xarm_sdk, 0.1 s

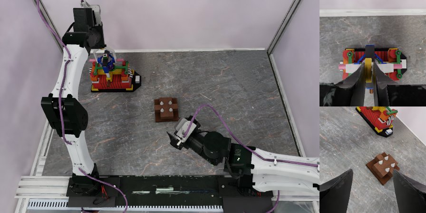R 164 -21 241, 67 73 -13, 73 -60 33, 60. L 544 283 280, 81 0 -59, 0 -100 0, 9. Camera -172 6 956, 50 3 -86, 1 -100 -3
right.set_servo_cartesian([164.3, -21.3, 240.6, 111.4, -69.2, 117.6])
right.set_gripper_position(607)
left.set_servo_cartesian([543.8, 283.2, 280.4, -179.8, -54.2, 0.0])
left.set_gripper_position(89)

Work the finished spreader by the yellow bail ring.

right.set_servo_cartesian([164.3, -21.4, 240.4, 111.5, -69.2, 117.5])
right.set_gripper_position(609)
left.set_servo_cartesian([543.6, 283.2, 290.0, -179.7, -55.7, 0.0])
left.set_gripper_position(0)
